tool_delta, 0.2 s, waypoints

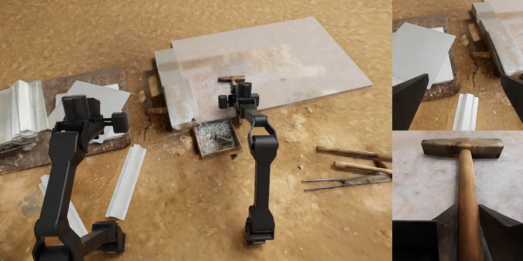R 187 911 755, -4 60 80, 100 0 6, 20. L -312 650 452, -2 65 76, 100 -2 4, 86. Camera 925, -1 85 53, 100 1 0

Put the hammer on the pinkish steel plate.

R503500503500501500480 L500500500500500500500
